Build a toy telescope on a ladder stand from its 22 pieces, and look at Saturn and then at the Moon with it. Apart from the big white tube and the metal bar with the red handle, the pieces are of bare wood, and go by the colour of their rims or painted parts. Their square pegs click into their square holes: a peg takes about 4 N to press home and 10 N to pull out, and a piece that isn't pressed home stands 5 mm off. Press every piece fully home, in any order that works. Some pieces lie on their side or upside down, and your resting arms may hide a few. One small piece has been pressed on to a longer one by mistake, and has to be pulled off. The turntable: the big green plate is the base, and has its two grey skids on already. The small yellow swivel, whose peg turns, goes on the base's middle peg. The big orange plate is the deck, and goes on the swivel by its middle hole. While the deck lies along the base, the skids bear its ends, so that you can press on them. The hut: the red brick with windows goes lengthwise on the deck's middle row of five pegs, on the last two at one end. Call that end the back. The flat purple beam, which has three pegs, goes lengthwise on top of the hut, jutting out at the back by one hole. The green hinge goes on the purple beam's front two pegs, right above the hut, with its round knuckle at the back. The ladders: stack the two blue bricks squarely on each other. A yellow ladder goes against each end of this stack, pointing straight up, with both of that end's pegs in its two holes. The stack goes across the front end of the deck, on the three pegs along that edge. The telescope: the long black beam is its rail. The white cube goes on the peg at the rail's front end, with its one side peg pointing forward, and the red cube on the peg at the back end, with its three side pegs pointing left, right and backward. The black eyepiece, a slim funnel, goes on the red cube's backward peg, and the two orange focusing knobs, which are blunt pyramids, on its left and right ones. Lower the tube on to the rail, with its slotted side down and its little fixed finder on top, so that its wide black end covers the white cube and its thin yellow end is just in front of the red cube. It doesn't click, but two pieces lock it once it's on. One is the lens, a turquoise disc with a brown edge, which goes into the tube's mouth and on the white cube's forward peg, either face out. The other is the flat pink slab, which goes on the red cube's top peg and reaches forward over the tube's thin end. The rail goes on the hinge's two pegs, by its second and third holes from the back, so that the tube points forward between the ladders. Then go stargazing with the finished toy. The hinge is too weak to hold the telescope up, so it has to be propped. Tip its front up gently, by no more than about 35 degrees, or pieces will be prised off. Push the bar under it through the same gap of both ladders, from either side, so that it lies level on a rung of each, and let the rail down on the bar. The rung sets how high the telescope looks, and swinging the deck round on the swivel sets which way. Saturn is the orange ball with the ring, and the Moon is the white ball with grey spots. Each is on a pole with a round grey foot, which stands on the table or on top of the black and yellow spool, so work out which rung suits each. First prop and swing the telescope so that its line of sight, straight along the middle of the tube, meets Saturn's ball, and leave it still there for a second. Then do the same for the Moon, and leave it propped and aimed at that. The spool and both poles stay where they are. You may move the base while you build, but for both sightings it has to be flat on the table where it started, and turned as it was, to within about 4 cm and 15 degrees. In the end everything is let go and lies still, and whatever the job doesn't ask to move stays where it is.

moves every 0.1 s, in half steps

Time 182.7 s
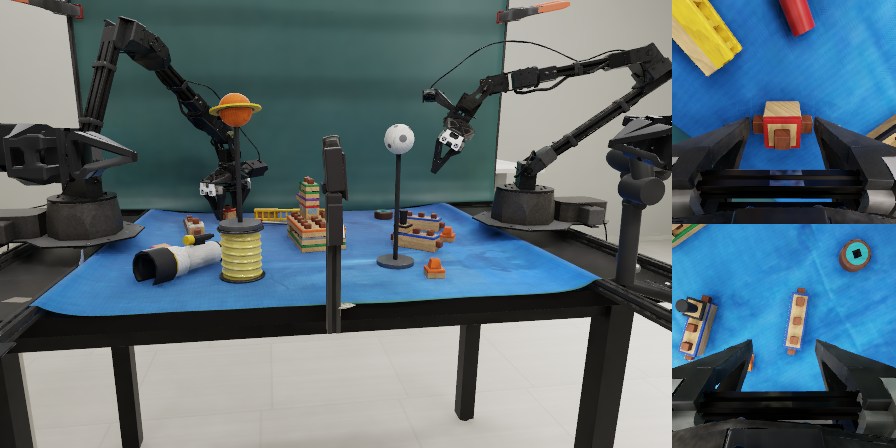C513 R553533528453587516529498596056 L422570557501600500451500413055

hold
hold
hold
hold
L500502500498500498487
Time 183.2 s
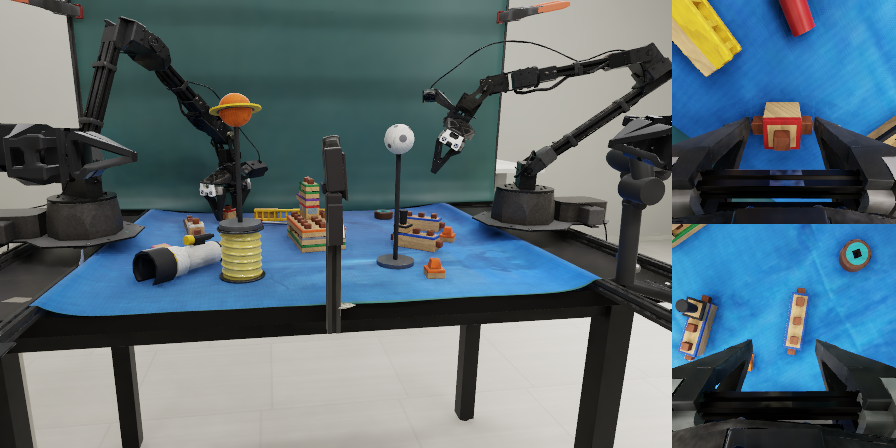C513 R553533528453587516529498596056 L422570557501600500451500413054

L500502500498500498487
L500500500500500500491
L500500500500500500491
L500500500500500500491
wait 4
L500482500
L500462500
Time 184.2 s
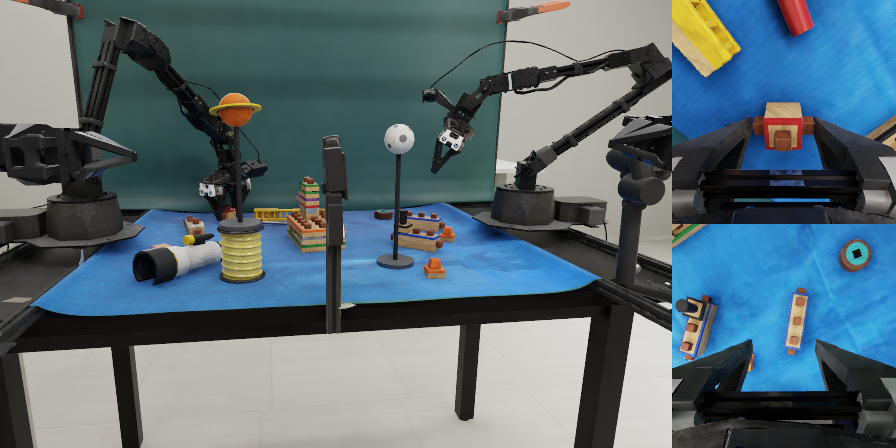C513 R553533528453587516529498596056 L422570557501600498451499413052

L492442496502508500490
L486426497504518496490
L473436488504528496490
L461452478504534498490
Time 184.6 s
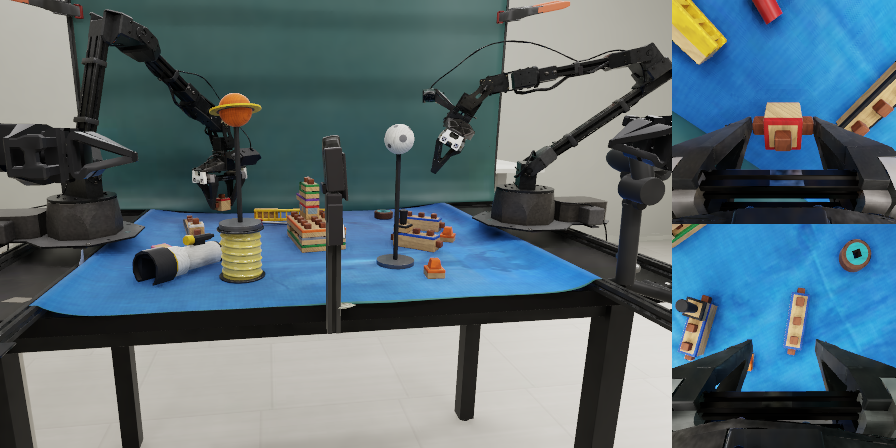C513 R553533528453587516529498596056 L418562555501600498440499420052

L458466472502538498490
L458472470502540498490
L456478467502538498490
L458484466502538498490
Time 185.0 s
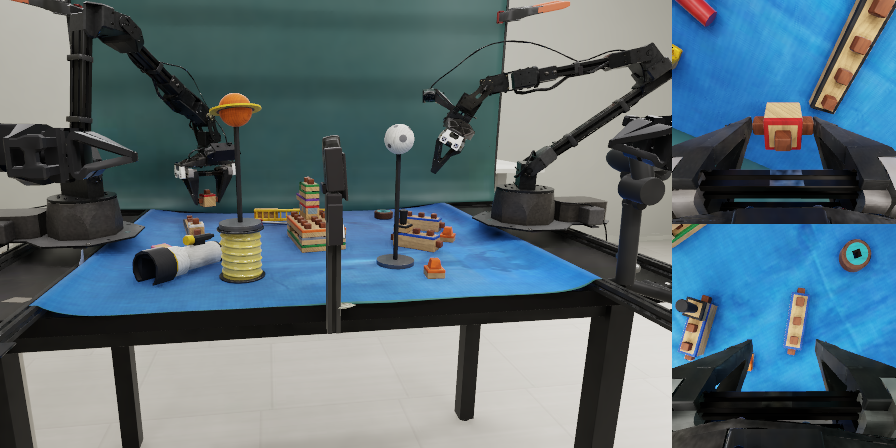C513 R553533528453587516529498596056 L410559549501600498421500438052

L462490468502536498490
L468494472502530498490
L473496476502524498490
L481502481502518498490
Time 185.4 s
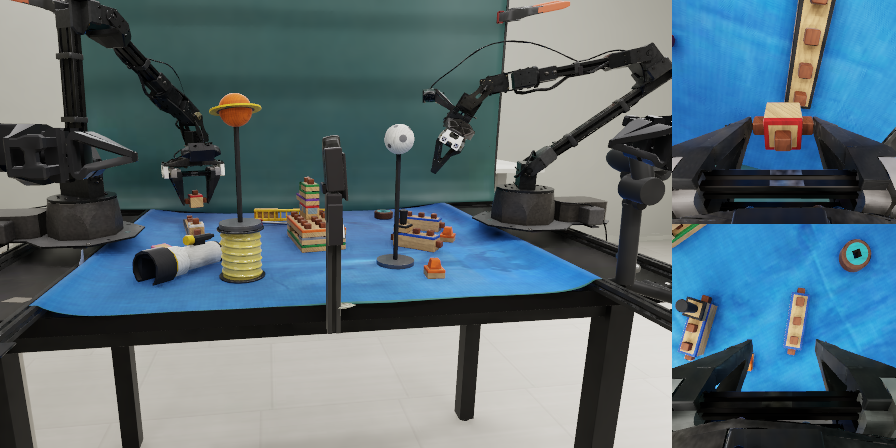C513 R553533528453587516529498596056 L404559545501600499411501454052

L487506485502512498490
L491506489502510498490
L490506491500510498490
L492506492500510498490
